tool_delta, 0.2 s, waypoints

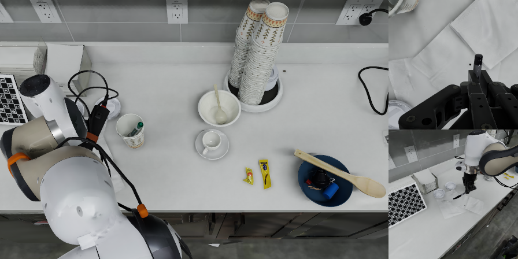R -338 947 417, 2 100 0, -26 1 -96, 9. Camera 1075, 1 89 46, 100 -1 0

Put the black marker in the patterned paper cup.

R534486439499526500491
